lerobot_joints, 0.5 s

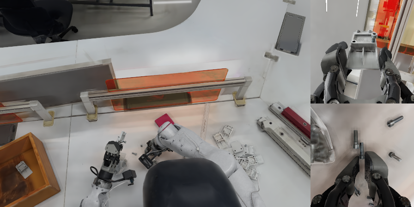R joints -13 -93 -29 -32 -81 -42 -19, 479 51 12, -1 42 -91, 73 62 28, 8. L joints 102 -75 -85 -106 157 20 20, 436 180 279, 86 -43 26, 20 -20 -96, 48. Camera 59 38 1257, 50 -3 -87, -10 -99 -2
{"right_j1.pos": -13.1, "right_j2.pos": -93.4, "right_j3.pos": -28.7, "right_j4.pos": -32.3, "right_j5.pos": -81.1, "right_j6.pos": -42.3, "right_j7.pos": -18.6, "right_grip.pos": 7, "left_j1.pos": 102.1, "left_j2.pos": -74.8, "left_j3.pos": -84.7, "left_j4.pos": -106.0, "left_j5.pos": 156.5, "left_j6.pos": 20.1, "left_j7.pos": 19.9, "left_grip.pos": 40}

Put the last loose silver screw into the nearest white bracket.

{"right_j1.pos": -6.3, "right_j2.pos": -74.3, "right_j3.pos": -15.5, "right_j4.pos": -67.3, "right_j5.pos": -59.4, "right_j6.pos": -40.6, "right_j7.pos": 12.6, "right_grip.pos": 0, "left_j1.pos": 102.1, "left_j2.pos": -74.8, "left_j3.pos": -84.7, "left_j4.pos": -106.0, "left_j5.pos": 156.5, "left_j6.pos": 20.1, "left_j7.pos": 19.9, "left_grip.pos": 4}
